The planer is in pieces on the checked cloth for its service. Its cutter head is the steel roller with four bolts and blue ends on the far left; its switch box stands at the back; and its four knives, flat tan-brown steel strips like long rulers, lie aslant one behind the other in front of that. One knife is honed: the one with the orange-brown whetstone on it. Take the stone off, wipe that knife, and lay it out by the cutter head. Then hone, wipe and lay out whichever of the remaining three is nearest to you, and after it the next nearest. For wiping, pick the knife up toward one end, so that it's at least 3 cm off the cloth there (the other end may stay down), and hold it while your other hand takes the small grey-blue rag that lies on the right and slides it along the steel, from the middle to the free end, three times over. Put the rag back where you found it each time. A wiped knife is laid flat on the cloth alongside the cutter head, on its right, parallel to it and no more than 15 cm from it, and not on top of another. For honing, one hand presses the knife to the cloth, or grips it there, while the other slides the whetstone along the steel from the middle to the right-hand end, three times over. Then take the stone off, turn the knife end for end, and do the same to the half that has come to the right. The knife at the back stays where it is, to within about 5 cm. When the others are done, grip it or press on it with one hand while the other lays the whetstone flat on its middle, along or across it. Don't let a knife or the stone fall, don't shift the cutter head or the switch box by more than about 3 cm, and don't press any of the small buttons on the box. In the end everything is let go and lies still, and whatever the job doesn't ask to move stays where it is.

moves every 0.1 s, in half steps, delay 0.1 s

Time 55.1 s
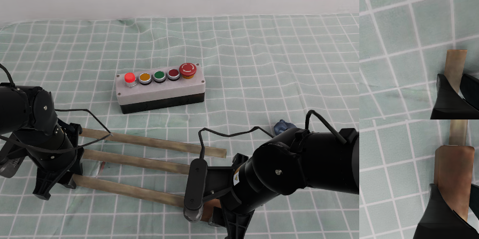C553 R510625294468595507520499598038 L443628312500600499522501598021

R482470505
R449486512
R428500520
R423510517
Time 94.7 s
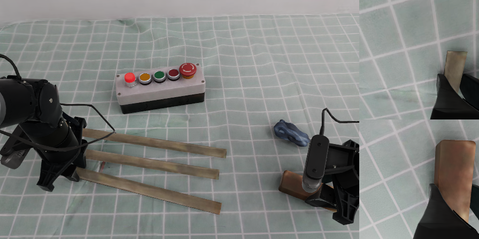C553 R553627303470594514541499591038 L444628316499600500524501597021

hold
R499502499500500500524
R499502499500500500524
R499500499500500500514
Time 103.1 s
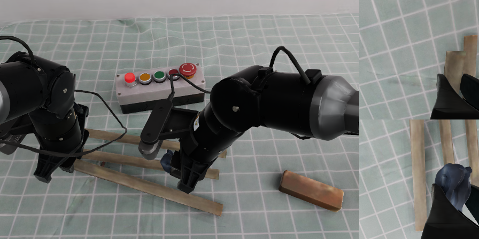C553 R493611309463592511533502594031 L445617315484599502527502596021

R420490476506488503500
R447490486504492501500
R455502495
R459508502
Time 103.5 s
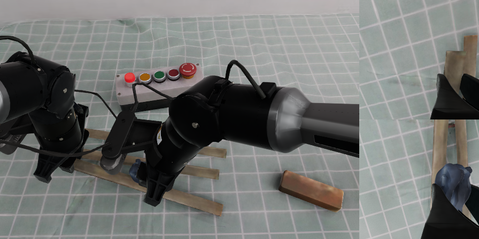C553 R481611305460591511527501596031 L445617315484599502527502596021

R458514504
R470508502
R479508505
R483508506
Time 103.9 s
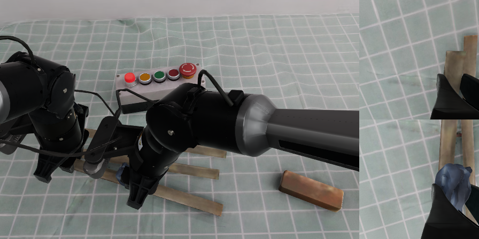C553 R475614305461591510527501596031 L445617315484599502527502596021

R486510506
R486506506
R487504507504498504500
R489504506504498504500
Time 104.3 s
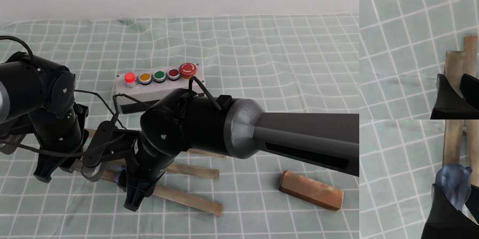C553 R474617306462592510527501596031 L445617315484599502527502596021

R492510506
R494514503
R496514502
R499512501
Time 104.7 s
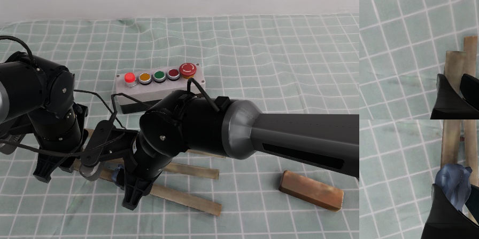C553 R472618307460591511527500596031 L445617315484599502527502596021

R501510499
R501508499
R501508499
R501508499
R501506499
R501506499
R501506499
R501506499
R501506499
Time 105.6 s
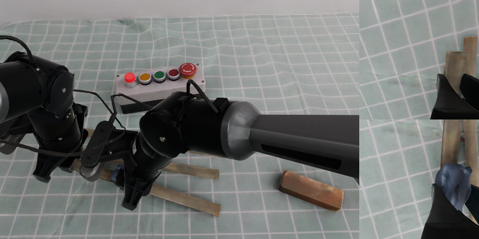C553 R472618307460591511526500596031 L445617315484599502527502596021

R501506499
R501506499
R501506499
R528514491
R556524482498500496500
R580532474498500493500
R594534468494500489500
R601536467493500487500
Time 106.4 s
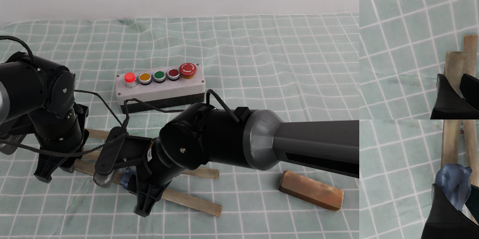C553 R478619305456589515527497596031 L445617315484599502527502596021

R603536465491500486500
R604538464491498486500
R605538462490498485500
R602538462490498485500
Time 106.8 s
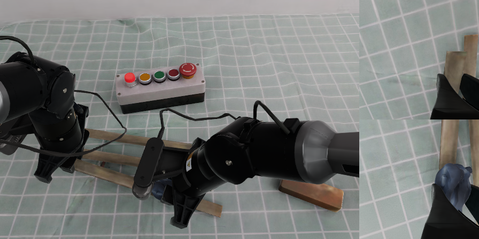C553 R491621302458589515527496596031 L446617315484599502527502596021

R604536458490498485500
R605536457488498486500
R602532457488498486500
R574508466488498489500
